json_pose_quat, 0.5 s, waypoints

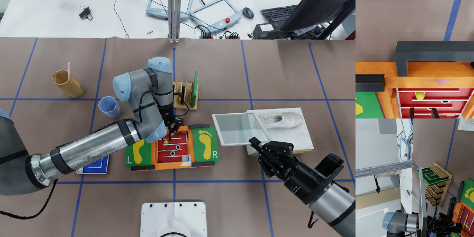R 298 -229 337, 75 53 -39, -45 -2 -89, 6. L 379 29 92, -57 -3 -82, 5 -100 0, 28. Camera 191 -3 820, 35 -2 -94, -2 -100 2
{"right": {"position": [0.298, -0.229, 0.337], "rotation": [0.520, -0.687, 0.471, -0.192], "gripper": 0.006}, "left": {"position": [0.379, 0.029, 0.092], "rotation": [0.008, 0.954, 0.026, -0.300], "gripper": 0.028}}

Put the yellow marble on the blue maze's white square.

{"right": {"rotation": [0.519, -0.687, 0.471, -0.192], "gripper": 0.000}, "left": {"position": [0.368, 0.030, 0.059], "rotation": [0.007, 0.953, 0.027, -0.300]}}
